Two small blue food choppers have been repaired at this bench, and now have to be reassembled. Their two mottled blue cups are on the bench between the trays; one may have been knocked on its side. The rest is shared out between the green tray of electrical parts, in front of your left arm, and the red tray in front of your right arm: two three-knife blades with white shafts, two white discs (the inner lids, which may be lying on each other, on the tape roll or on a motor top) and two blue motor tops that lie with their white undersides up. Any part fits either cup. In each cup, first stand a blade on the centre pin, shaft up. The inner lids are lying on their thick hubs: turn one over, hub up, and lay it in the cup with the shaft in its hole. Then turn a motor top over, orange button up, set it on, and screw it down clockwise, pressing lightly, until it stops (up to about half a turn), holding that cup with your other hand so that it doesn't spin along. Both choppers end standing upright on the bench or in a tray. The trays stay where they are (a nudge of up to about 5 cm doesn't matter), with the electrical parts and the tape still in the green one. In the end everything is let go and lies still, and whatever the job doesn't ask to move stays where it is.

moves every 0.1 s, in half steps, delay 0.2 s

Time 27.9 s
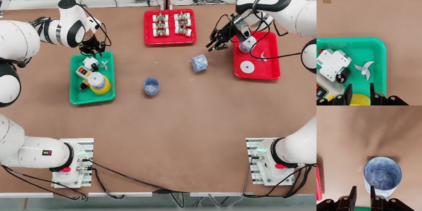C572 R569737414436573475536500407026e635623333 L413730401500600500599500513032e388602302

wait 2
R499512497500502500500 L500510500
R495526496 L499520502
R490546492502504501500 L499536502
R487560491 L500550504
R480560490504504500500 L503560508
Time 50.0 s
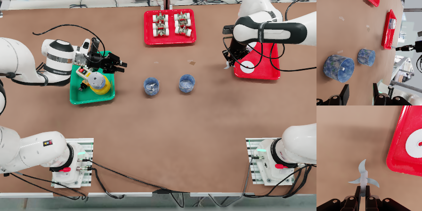C572 R588727379503595470599501511011e640603309 L453709371594533497533407515042e382599294

R334510458488508498490 L486472559509492450500
R332512459487510499490 L503480553508494469500
R338512465487510499490 L508484546509494482500
R343510468487510499490 L508482540509494488500
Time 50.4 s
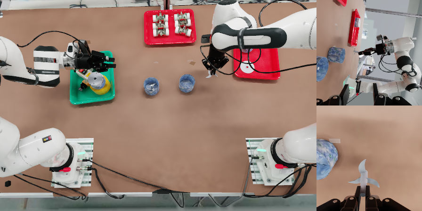C572 R564728367504593463599500512011e633608315 L446705374600505498506402516042e372604304

R374508482492510499490 L506484534508492490500
R401504494494510500490 L507486533508492490500
R440500511498508499490 L505492526507494492500
R467496524502508501490 L506498517504498495500
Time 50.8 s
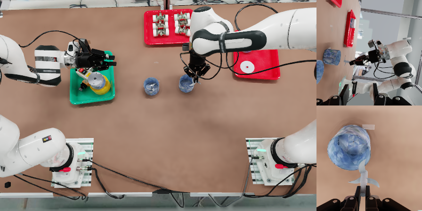C572 R544730358505590456599500512011e626614322 L447703377600502500502401515042e371606307

R484494530504510500490 L505502510
R491494529506510500490 L504502506
R494494528507510498490
R494496526507508498490
